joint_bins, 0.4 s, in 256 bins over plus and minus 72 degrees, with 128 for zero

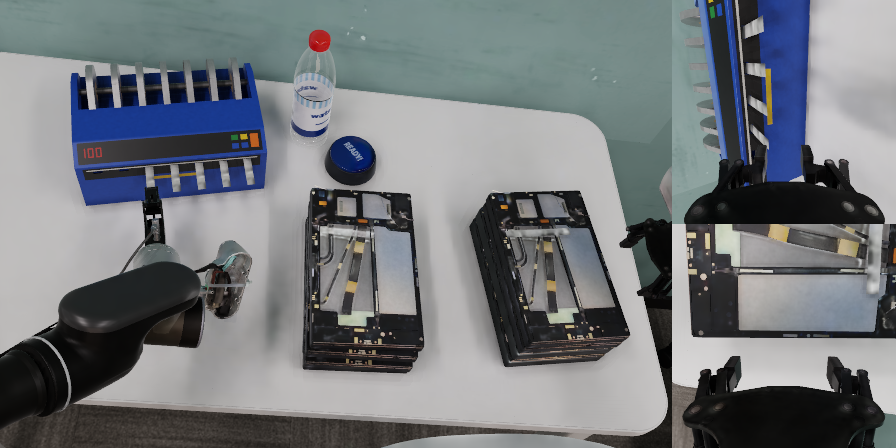R joints 114 66 -129 -85 24 7 69, 418 -367 135, 0 21 -98, 100 5 1, 70. L joints -54 59 93 -101 10 48 2, 530 311 87, 86 12 -50, -50 -6 -87, 29. Camera -4 206 932, 52 -15 -84, -7 -99 13

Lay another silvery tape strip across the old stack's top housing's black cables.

128 128 128 128 128 127 128 255 128 128 128 129 128 127 128 110
